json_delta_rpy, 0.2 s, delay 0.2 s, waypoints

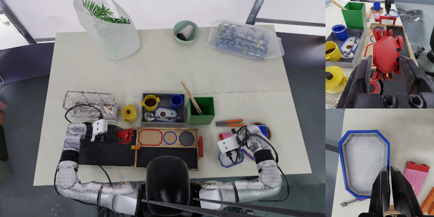R 196 -271 61, -9 22 -97, 95 31 -2, 3. L 242 174 168, 1 -92 -39, -100 -2 4, 38. Camera -26 20 1103, 37 -1 -93, -3 -100 0

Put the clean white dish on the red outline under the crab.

{"right": {"position": {"x": 20.8, "y": 70.2, "z": 61.4}, "rotation": {"roll": 0.9, "pitch": -0.1, "yaw": -4.6}, "grip": 0.00}, "left": {"position": {"x": -0.1, "y": 0.2, "z": -0.6}, "rotation": {"roll": -0.5, "pitch": 0.0, "yaw": -0.1}, "grip": 0.00}}
